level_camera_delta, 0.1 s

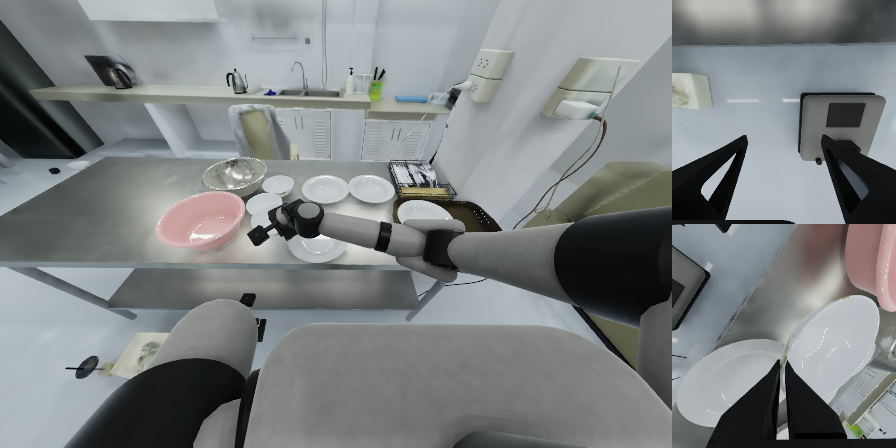R -158 470 412, -27 91 32, -61 -42 67, 5. L -290 757 186, -1 99 15, 100 1 -1, 89. Base. Camera 582, 2 72 69, 100 -2 0

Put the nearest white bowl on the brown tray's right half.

R501497499500501501495 L500500500500500500499 B500500500
